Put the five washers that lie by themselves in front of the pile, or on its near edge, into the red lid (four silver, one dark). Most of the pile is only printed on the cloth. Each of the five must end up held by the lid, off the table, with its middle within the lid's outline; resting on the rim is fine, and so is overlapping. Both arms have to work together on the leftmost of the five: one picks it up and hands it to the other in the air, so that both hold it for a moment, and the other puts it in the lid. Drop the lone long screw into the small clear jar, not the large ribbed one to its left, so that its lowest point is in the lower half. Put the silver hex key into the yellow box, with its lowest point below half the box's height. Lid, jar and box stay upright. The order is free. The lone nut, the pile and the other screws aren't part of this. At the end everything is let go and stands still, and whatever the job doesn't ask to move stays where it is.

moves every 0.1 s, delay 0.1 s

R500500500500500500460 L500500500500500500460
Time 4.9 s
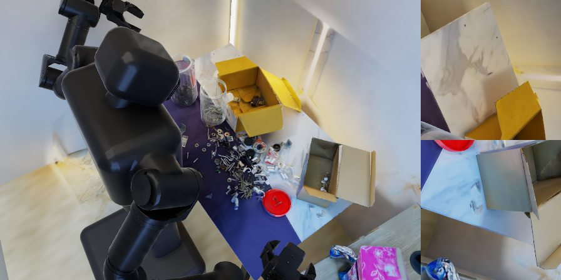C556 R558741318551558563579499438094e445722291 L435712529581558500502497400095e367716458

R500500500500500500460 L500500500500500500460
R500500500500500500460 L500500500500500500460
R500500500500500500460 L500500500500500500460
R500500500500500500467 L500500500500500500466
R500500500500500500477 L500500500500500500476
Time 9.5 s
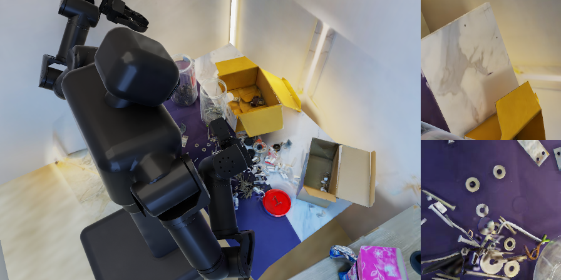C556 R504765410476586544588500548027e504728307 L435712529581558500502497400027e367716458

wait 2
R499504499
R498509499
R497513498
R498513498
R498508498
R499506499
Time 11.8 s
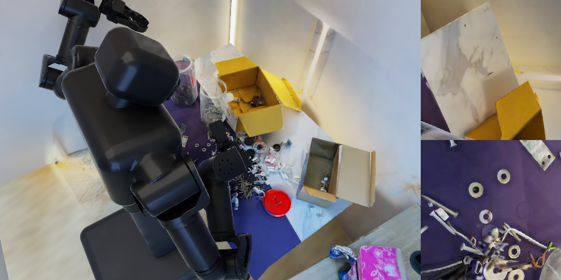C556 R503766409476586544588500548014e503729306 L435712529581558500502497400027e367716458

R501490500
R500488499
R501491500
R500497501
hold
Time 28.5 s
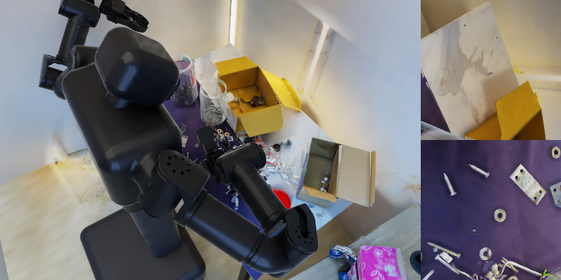C556 R491764401477585547590500544026e539689304 L435712529581558500502497400027e367716458

R485501492e504498508
R491501494e502498504
R494500497e501500502
R497500499
R498500500
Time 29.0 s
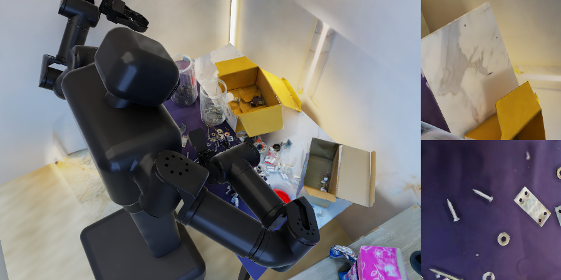C556 R487764399478586545590500545026e540688306 L435712529581558500502497400027e367716458

R498500500
R498500500
R498500500
hold
R499504499500498500500
R499508498
R499512497499498500500
R499513497499498500500
R499508498
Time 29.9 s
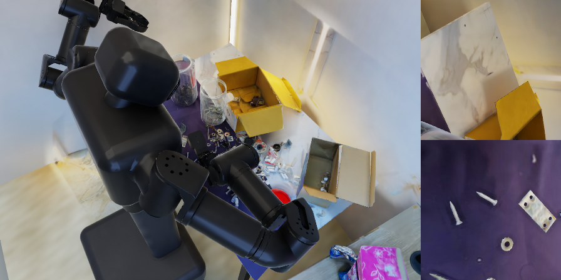C556 R487768399477586545588499548026e540689306 L435712529581558500502497400027e367716458

R499506498
R500506500
R500507499
R499506499
R499504499500500501474
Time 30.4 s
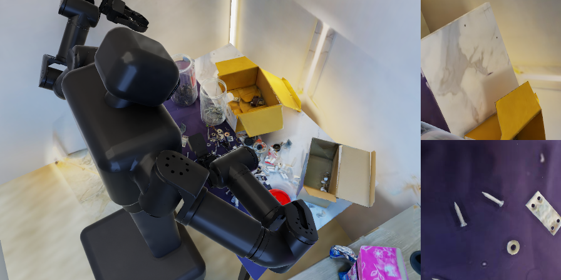C556 R487770398476586545588499548023e539690306 L435712529581558500502497400027e367716458

R499502499500499501474
R500501499499500500482
R502502499
R502502499
R502502499
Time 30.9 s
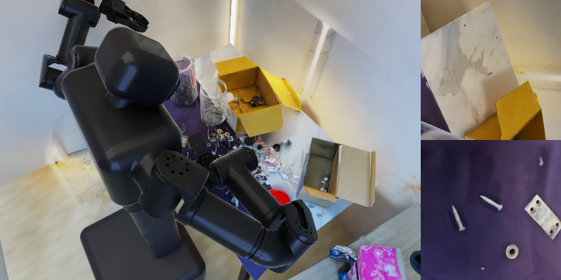C556 R486770399475586544588500548004e539690306 L435712529581558500502497400027e367716458

R502496499
R502490499
R502485501
R501483502
R501489502
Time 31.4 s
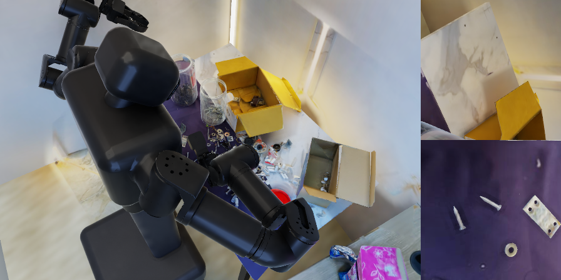C556 R486766398475587543588501548004e540688306 L435712529581558500502497400027e367716458

R501489502
R500486501
R501489502
R501495502
hold
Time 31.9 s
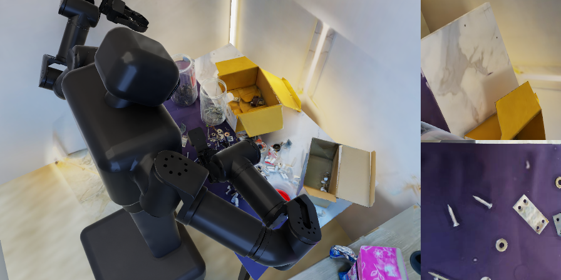C556 R487762398476587544588501548004e541686308 L435712529581558500502497400027e367716458

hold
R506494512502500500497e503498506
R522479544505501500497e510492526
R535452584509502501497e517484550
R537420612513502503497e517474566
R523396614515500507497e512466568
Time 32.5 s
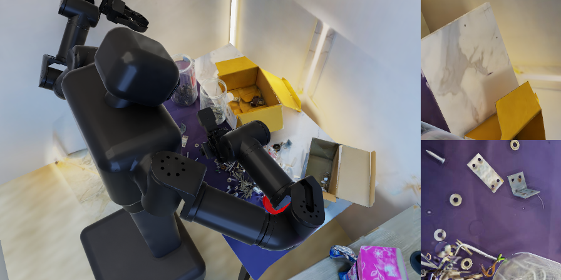C556 R496746425473581551588500547000e545681321 L435712529581558500502497400027e367716458

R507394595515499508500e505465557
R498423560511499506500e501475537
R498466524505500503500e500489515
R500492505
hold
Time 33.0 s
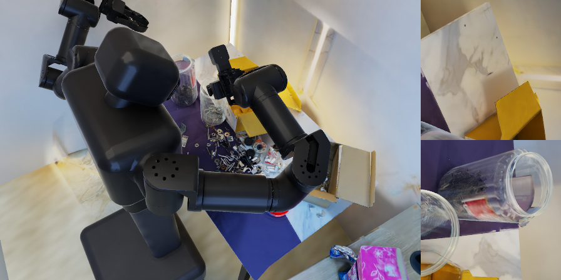C556 R498715451465570562588500548000e547671339 L435712529581558500502497400027e367716458

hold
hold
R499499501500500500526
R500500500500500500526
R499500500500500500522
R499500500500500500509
